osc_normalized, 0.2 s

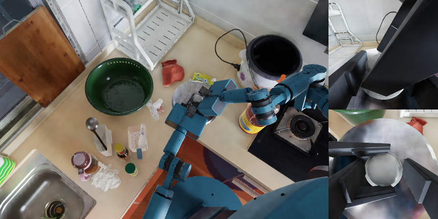R 464 -208 202, 54 20 -82, 36 -93 1, 50. L 464 -202 197, 46 -87 -14, -89 -45 -10, 41. Camera 207 139 1074, 32 -22 -92, -56 -83 0

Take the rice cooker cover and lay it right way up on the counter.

[0.007, 0.000, 0.054, 0.000, 0.000, 0.000, -0.38, -0.004, 0.001, -0.013, 0.002, 0.008, 0.000, 1.00]
